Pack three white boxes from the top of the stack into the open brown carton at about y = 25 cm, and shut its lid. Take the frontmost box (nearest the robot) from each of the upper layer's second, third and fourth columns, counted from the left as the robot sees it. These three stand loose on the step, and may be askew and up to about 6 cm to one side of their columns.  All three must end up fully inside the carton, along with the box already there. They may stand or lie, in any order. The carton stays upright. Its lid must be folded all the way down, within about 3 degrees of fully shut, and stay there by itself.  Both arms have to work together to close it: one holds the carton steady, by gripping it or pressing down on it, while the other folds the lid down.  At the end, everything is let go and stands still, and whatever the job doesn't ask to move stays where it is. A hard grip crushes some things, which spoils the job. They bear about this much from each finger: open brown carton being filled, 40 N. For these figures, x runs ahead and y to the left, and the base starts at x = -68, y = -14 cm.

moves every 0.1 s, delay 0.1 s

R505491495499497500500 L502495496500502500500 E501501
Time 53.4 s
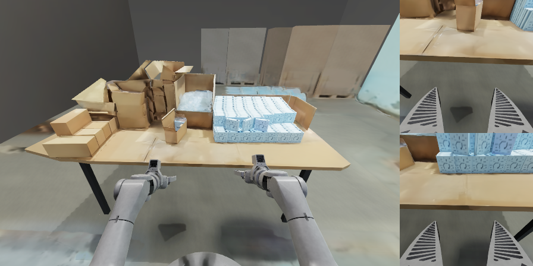C531 R562656410498562579600502500119e552602261 L449664406502566575600499499119e436602260 E500530

R510482490498495499500 L504491491499503500500
R521470483496492498500 L507485484499506500500
R525463478495489499500 L510480480498508501500
R531456478495489498493 L510476475498509501500
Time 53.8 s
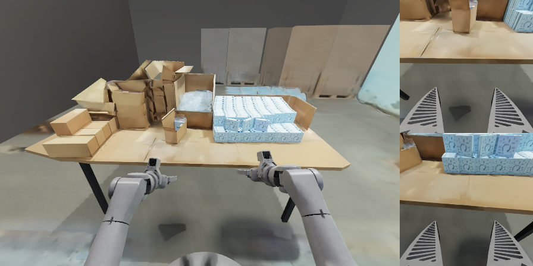C531 R566646403489566574599503512119e563601262 L452657401507567574600499492119e432602258 E500530

R530455478495489497493 L512473473498510501500
R528462481494497498495 L511473472498510501500
R517479492495503498500 L506484483499506501500
R519481490490509498500e562465525 L506484483499507501500
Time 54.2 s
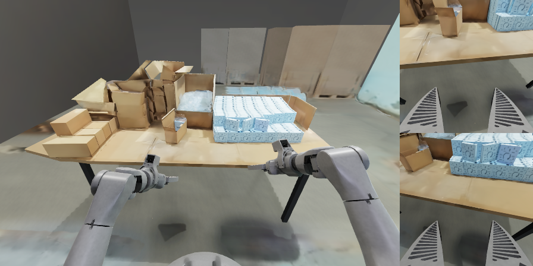C531 R572633397483570569598504520111e583596266 L456647391516568571598500479119e423600255 E500530

R523476486486513498500e554459536 L511478476498509501500
R527471481482517499500e547455543 L511472473498510501500
R532464476479520499500e594412534 L512472473498511501500
R537459472476523499500e614373532 L506472472497510503500e426452509
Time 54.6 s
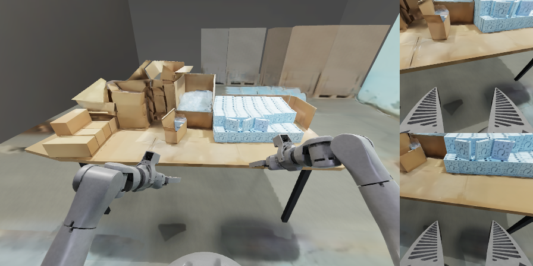C531 R567628397484575565598506516111e597585274 L462638382526569568594498466119e412594255 E500530

R555458466472530498495e615343531 L505468469496511504500e425442512
R582463458467538497495e602324529 L506460464496513504500e430438512
R616465454464548496500e582317522 L507455461497514504500e438436510
R637465451463556497500e563318513 L508454460497515504500e447437508
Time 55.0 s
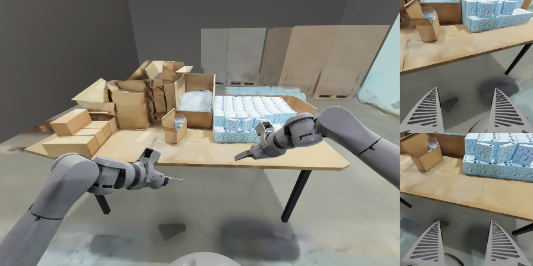C531 R552620396482581556597506522106e610566284 L465630374532571562590498456119e397582257 E500530

R646462450463560498500e546319506 L507460465498513504500e460446507
R647456452464562498500e531328502 L503469475499510504500e473458505
R640454456468560498500e522347497 L500481488500505502500
R633450463473556498500e515364493 L500488494500503501500
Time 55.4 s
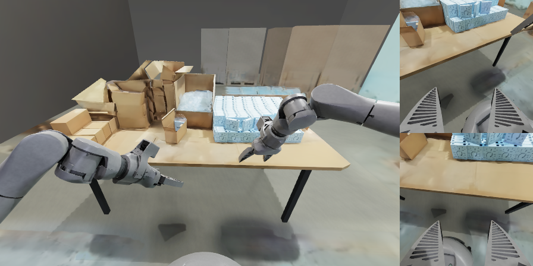C531 R560620387492592539600507504106e617539291 L468617363538574555583499444119e385567259 E500530

R622448474481549497500e512389488 L501494497e492483501
R604448486488541496500e509414485 L499497500e493485500
R576453498496529497500e507441486
R539462509502515498500e503468491
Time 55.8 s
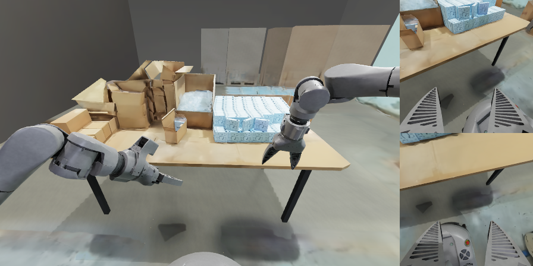C531 R588612378507598520593501464106e620518290 L468616362539574555582499443119e383562260 E500530

R509481509503504500500
R501496502
hold
hold
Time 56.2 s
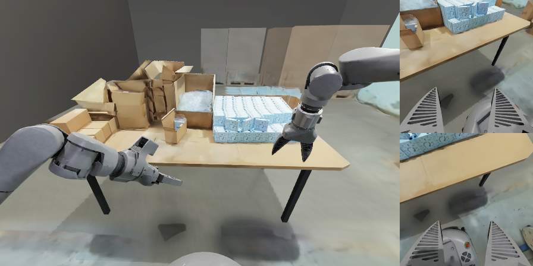C531 R591607380508597523592502461106e620512289 L468616362539574555582499443119e382562260 E500530

B505501500
B509503501
B514505500
B518507500
B519508500
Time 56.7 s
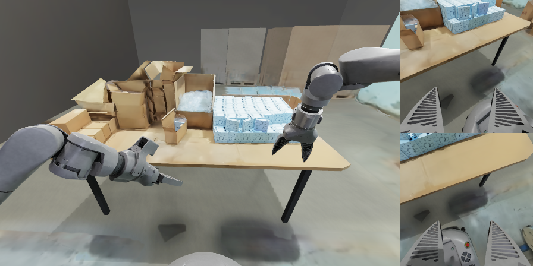C531 R590607381508597523592502461106e620512290 L468616363539574554582499443119e382562261 E500530

B520508500
B520508500
B520508500
B521509500
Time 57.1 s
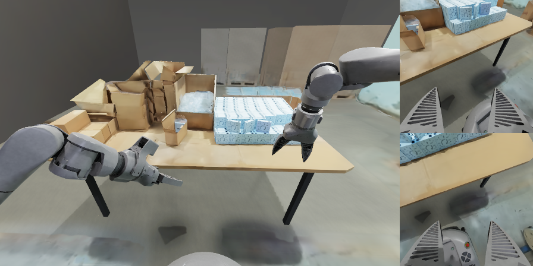C530 R592608384508597523592502460106e621513292 L469617366539574554582499442119e383563264 E500530

B521509500
B521509500
B521509500
B520509500
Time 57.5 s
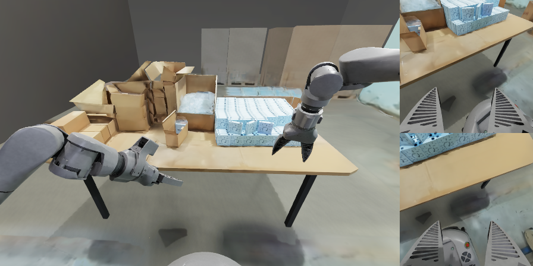C531 R596611387508597523592502462106e626516295 L473620367538574555583499444119e389566264 E500530

B520508500
B520508500
B520508500
B520509500
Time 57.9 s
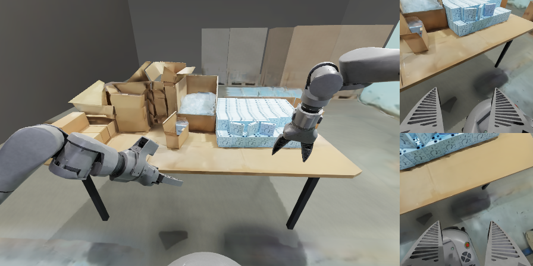C530 R593607386508597523592502461106e623512295 L471616367539574555582499443119e386562264 E500530

B520509500
B520509500
B521509500
B521508500
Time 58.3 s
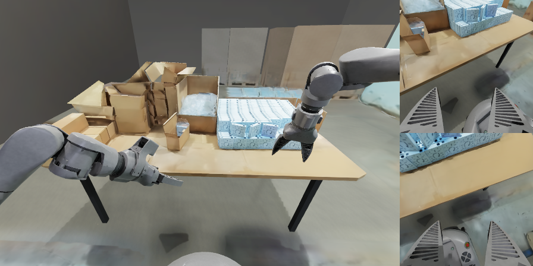C531 R592609383508597523592502461106e622514291 L470618365539574554582499443119e384564262 E500530

B521508500
B521508500
B520509500
B520509500
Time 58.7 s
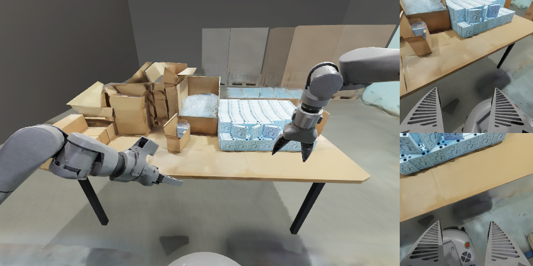C531 R591611386508597523592502461106e621516295 L468620368539574555582499443119e383566265 E500530

B520509500
B520509500
B520509501
B520508500
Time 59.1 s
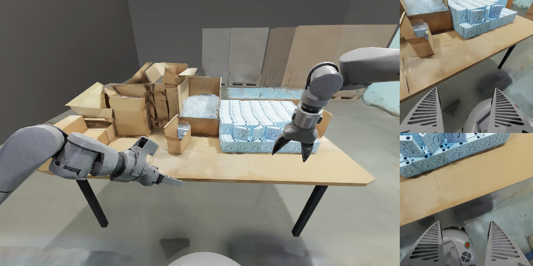C531 R592607385508597523592502462106e622512293 L469616366538574555582499443119e385562263 E500530

B521508500
B521508500
B521509500
B520509500
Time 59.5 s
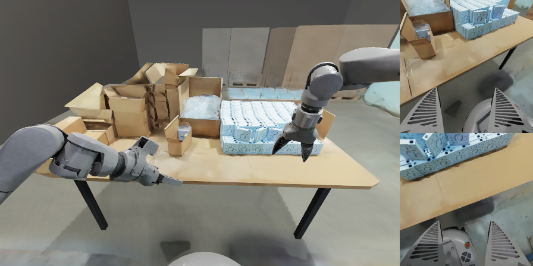C531 R590608386508597523592502462106e620513294 L467617366538574555583499444119e383563263 E500530

B520509500
B520509500
B520508500
B520508500
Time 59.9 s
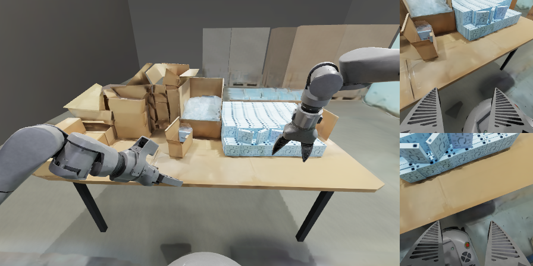C531 R596610382508597523592502460106e626515290 L473619364539574554582499442119e388565262 E500530

B521508500
B521509500
B521509500
B521509500
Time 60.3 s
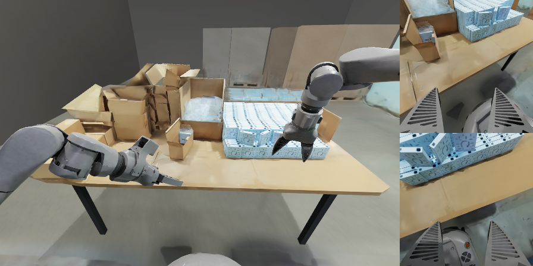C530 R594610387508597523592502461106e624515295 L471619368539574555582499443119e386565265 E500530

B520509500
B520509500
B520509500
B520508500
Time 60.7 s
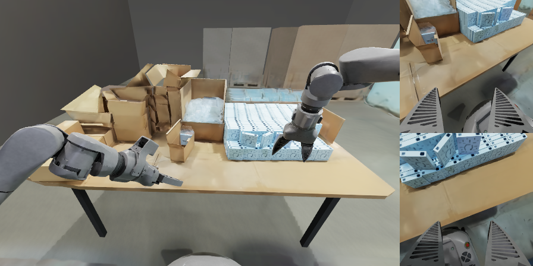C531 R588612382508597523592502461106e618517290 L466621363539574555582499443119e381567260 E500530

B520508500
B520508500
B520508500
B521509500
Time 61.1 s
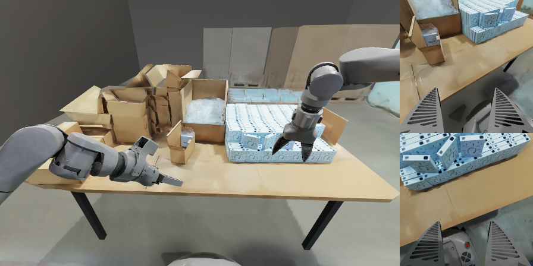C531 R590607384508597523592502461106e620512292 L468616365539574554582499443119e382562263 E500530

B521509500
B521509500
B521509500
B520509500
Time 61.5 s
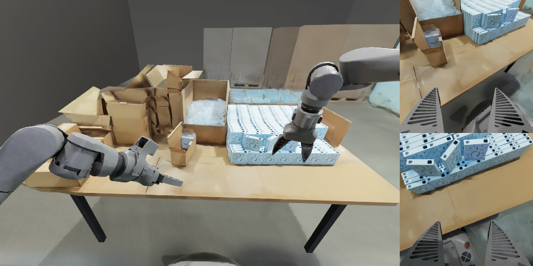C529 R592605386508597523592502462106e622509294 L469613366538574555582499443119e385560263 E500530

B520509500
B520508500
B520508500
B520508500
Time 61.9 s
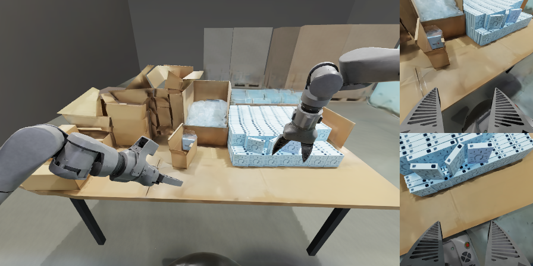C531 R594607387508597523593502462106e625512296 L472616367538574555583499444119e388562263 E500530

B520509500
B520509500
B521509500
B521509500
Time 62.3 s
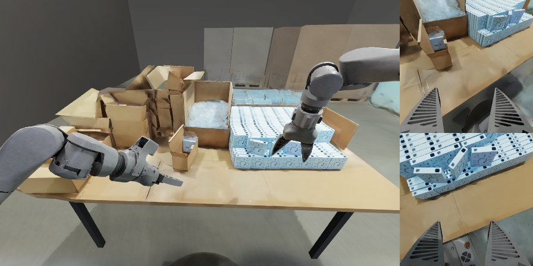C531 R592609383508597523592502461106e621514292 L469618365539574554582499443119e383564263 E500530

B521508500
B521508500
B520508500
B520509500
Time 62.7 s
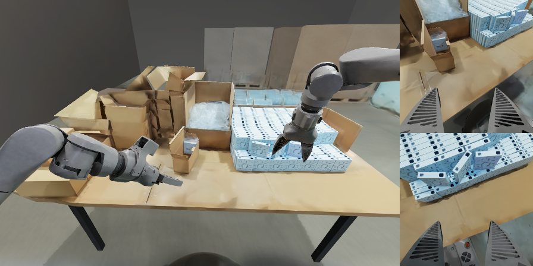C531 R590605385508597523593502462106e620510294 L467614365538574555583499444119e383560262 E500530

B520509500
B520509500
B520509500
B521509500
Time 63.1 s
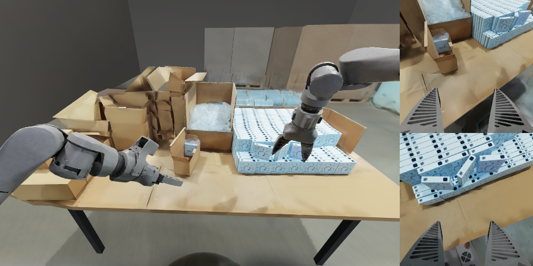C531 R592614386508597523592502461106e622519294 L469623367539574555582499443119e384570264 E500530

B521508500
B521508500
B521508500
B520509500
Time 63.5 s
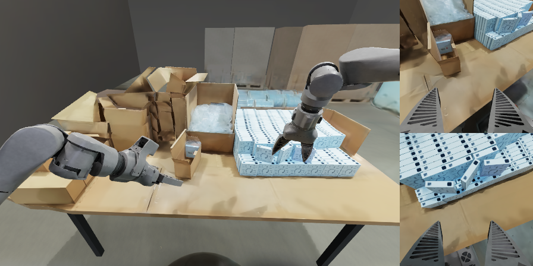C531 R591609383508597523592502461106e621514292 L468618365539574554582499443119e383564262 E500530

B520509500
B520509500
B520509500
B520509500
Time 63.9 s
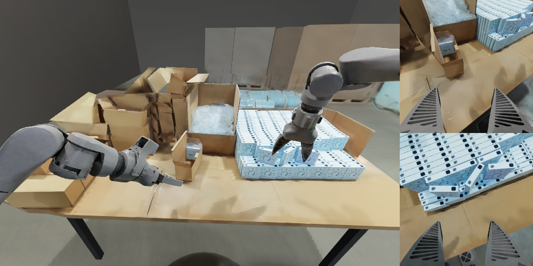C531 R592609384508597523592502461106e622514292 L470618365539574554582499443119e384564263 E500530

B520508500
B520508500
B521508500
B521509500
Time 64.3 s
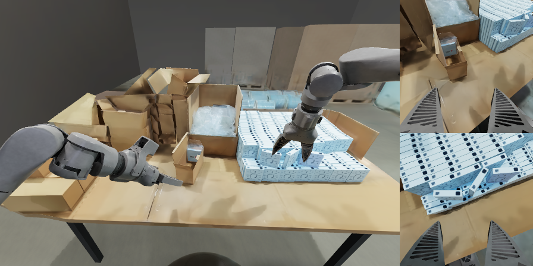C530 R592606385508597523592502461106e622511293 L469615366539574555582499443119e384562263 E500530

B521509500
B520509500
B520509500
B520508500
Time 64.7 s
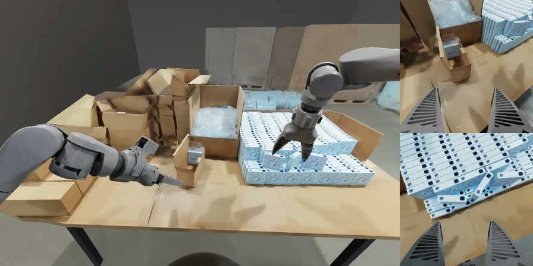C531 R592607389508597523592502461106e621512298 L469616371539574554582499443119e384562269 E500530

B520508500
B520508500
B521509500
B521509500
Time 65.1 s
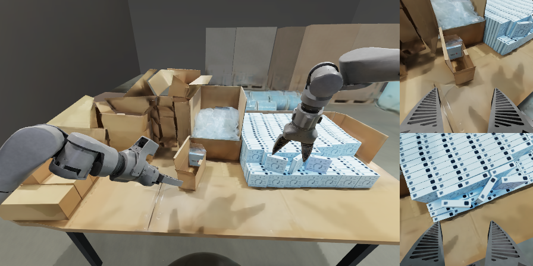C531 R593611384508597523592502462106e623516292 L470620364538574555582499443119e385566262 E500530

B521509500
B521509500
B520509500
B520508500
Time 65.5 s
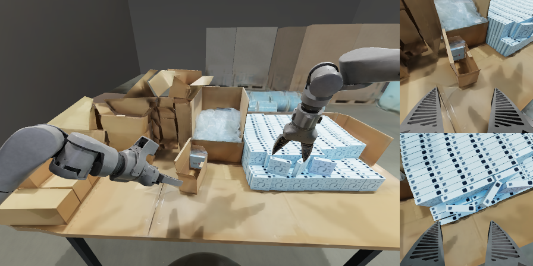C530 R592609385508597523592502461106e622514293 L469618366539574554582499443119e384564264 E500530

B515507500
B511505500
B507503500
hold
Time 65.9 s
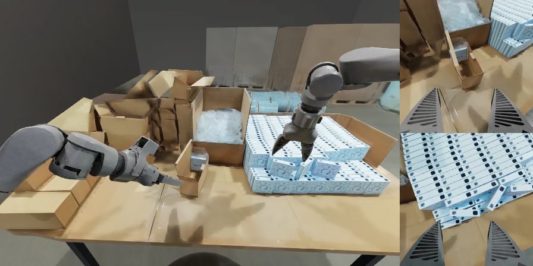C530 R594609384508597523592502461106e624514292 L471618365539574555582499443119e386564262 E500530

hold
hold
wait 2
R501511502504500498500
R501521505509500495500
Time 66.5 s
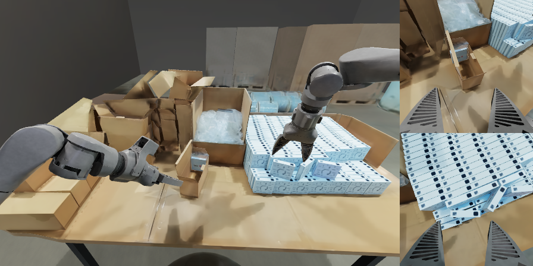C531 R592609384509596525592501461106e622514290 L468617364539574555582499443119e383563261 E500530

R500526503510500496500
R499525503509500497500e505501491
R501522503504500499500e499494500
R499510510
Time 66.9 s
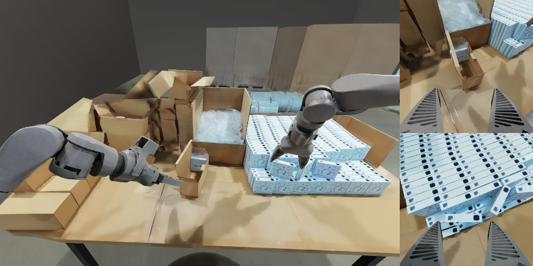C531 R592620385514593535592501461106e624516287 L468617364539574555582499443119e383563261 E500530

R502510509
R503516505
R503511502500500499495e496496506
R502505500500500499495e497494503
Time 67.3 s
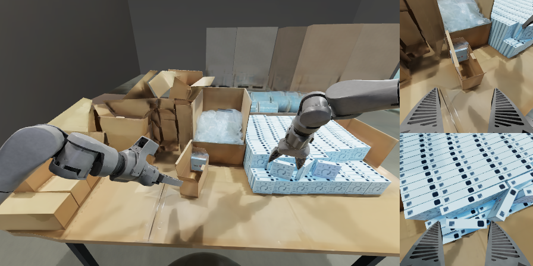C531 R593624387514592536592501461104e623515289 L468617364539574555582499443119e383563261 E500530

R498497502500500500490
R498499500500500500490
R499500500500500500490
R499500500500500500490
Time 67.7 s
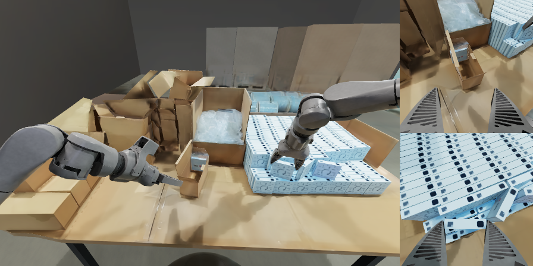C531 R593624388514592536592501461089e622514290 L468617364539574555582499443119e383563261 E500530

R500500500500500500490
R500500500500500500495
R500500500500500500495
R500500500500500500495
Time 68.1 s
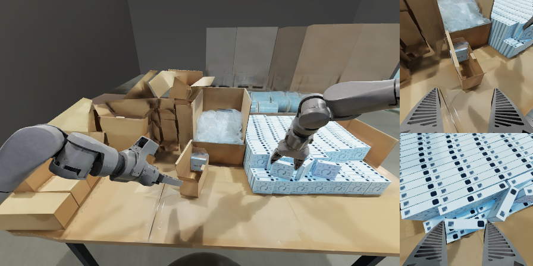C531 R593624388514592536592501461088e622514290 L468617364539574555582499443119e383563261 E500530

R500500500500500500505
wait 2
R499487495
R498475489
R484473487500493500500
R472476489499487501500
